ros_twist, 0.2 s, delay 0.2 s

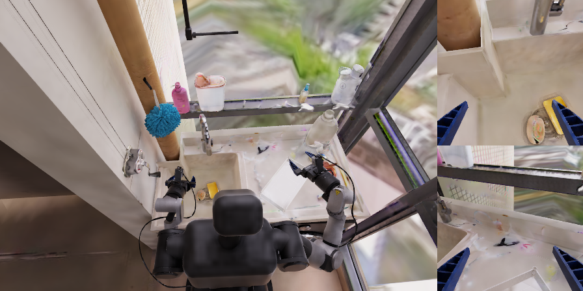R 439 -405 239, 89 39 -24, 40 -92 0, 102. L 434 225 95, 80 -12 -59, -13 -99 2, 102. Camera -173 19 1293, 56 0 -83, -5 -100 -3

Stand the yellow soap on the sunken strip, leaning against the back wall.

right_twist: {linear: {x: 0.001, y: 0.203, z: -0.049}, angular: {x: -0.40, y: 0.67, z: 0.58}}
right_gripper: {position: 0.102}
left_twist: {linear: {x: 0.000, y: 0.000, z: 0.000}, angular: {x: 0.00, y: 0.00, z: 0.00}}
left_gripper: {position: 0.102}
